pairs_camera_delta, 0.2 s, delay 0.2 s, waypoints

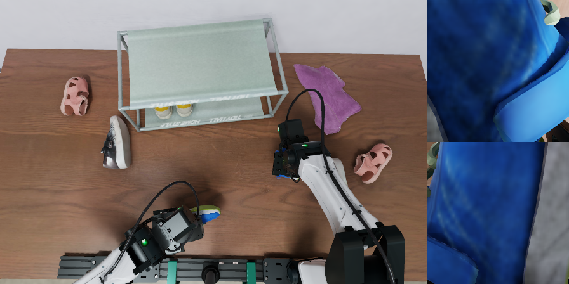R 242 83 804, 19 21 96, 97 10 -22, 60. L -116 249 747, 8 13 99, 19 97 -14, 72. Camera 848, 1 -28 -96

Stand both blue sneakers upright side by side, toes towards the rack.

R: position x=-1 y=-20 z=-22 rotation rx=+4.0 ry=-0.3 rz=+0.2 grip=-18 | L: position x=+9 y=-11 z=-19 rotation rx=+1.8 ry=+2.4 rz=+0.3 grip=-30
